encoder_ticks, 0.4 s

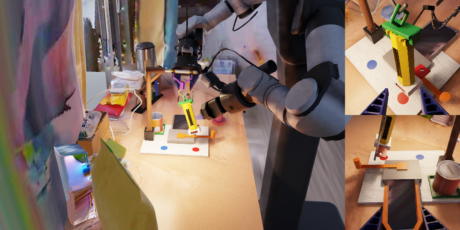R joints -42 -62 61 -64 26 -67 -30, 347 -170 128, 0 93 -38, 100 0 0, 41. L joints -15 69 -56 -144 0 42 39, 280 81 154, 56 -55 -62, -69 -72 2, 38. Camera 296 1116 759, 7 -86 -51, -100 -7 0
1572,1346,2747,1320,2339,1281,1703,41,1882,2838,1408,412,2043,2529,2495,38

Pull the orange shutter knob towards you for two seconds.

1572,1346,2747,1320,2339,1281,1703,38,2016,2795,1414,613,1853,2163,2518,38
